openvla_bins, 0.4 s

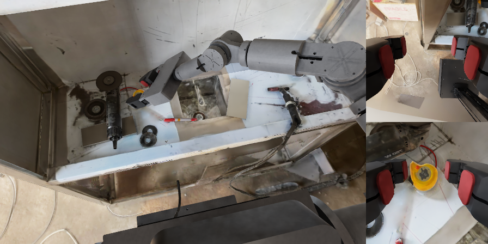R -183 -122 941, -59 8 81, 41 -83 38, 94. L -477 126 491, -2 11 99, 98 -20 4, 106. Camera 840, 0 -43 -90

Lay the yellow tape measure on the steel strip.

130 135 129 126 129 126 214 128 128 128 128 128 128 255
